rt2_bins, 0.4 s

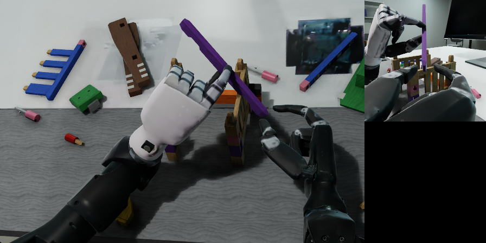R 426 -125 138, 57 81 15, 82 -57 -2, 24, tips 3 90 173, 5 137 185, -7 91 119, -28 92 121, -46 95 119. L 467 -59 189, 82 -57 0, -36 -53 77, 20, tips 14 105 163, 16 151 170, 22 103 108, 41 105 108, 58 110 105. Camera -27 -184 720, 58 25 -77, 16 -97 -19

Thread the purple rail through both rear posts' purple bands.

0 132 135 130 126 126 128 193 128 128 128 128 128 128 128 128 128 128 128 128 128 128 128 128 128 128 128 128 128 255 128 128 128 128 128 128 128 128 128 128 128 128 128 128 128
